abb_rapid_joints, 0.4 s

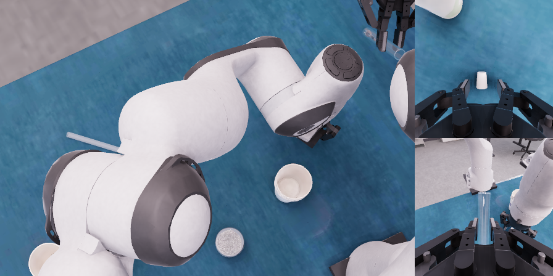R joints 5 21 -30 -103 7 70 129, 383 -400 262, -70 31 -64, 40 92 1, 19. L joints -13 48 -44 -108 48 134 113, 353 -252 26, 0 3 -100, 89 46 1, 47. Camera 128 83 1112, 25 -12 -96, -42 -91 0
T_ROB_R: MoveAbsJ [4.7,20.8,-30.1,-102.6,6.8,70.3,129.1], vmax, fine, tool0;
T_ROB_R: g_MoveTo 18.7;
T_ROB_L: MoveAbsJ [-13.1,48.3,-44.3,-107.9,48.0,133.9,113.1], vmax, fine, tool0;
T_ROB_L: g_MoveTo 46.6;

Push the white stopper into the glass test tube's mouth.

T_ROB_R: MoveAbsJ [4.7,20.8,-30.0,-102.6,6.8,70.3,129.1], vmax, fine, tool0;
T_ROB_R: g_MoveTo 0.1;
T_ROB_L: MoveAbsJ [-13.1,48.8,-44.2,-107.7,48.3,135.2,113.3], vmax, fine, tool0;
T_ROB_L: g_MoveTo 46.7;
